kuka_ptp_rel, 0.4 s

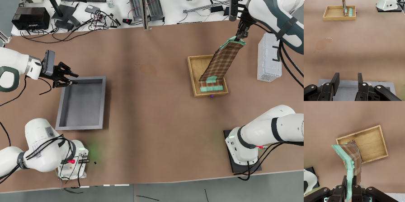R joints 28 -24 -11 -112 -4 89 -57, 412 -426 485, -1 0 -100, 96 -28 -1, 12. L joints 115 85 -119 -155 28 113 52, 328 405 354, 0 -71 -71, -100 0 0, 37. Camera -183 30 1201, 38 -2 -92, -8 -100 -1

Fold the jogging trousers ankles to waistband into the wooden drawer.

R: PTP_REL {A1 0.42, A2 2.85, A3 -1.32, A4 0.14, A5 0.09, A6 2.63, A7 -2.62}
R: GRIP(0.0)
L: GRIP(35.9)
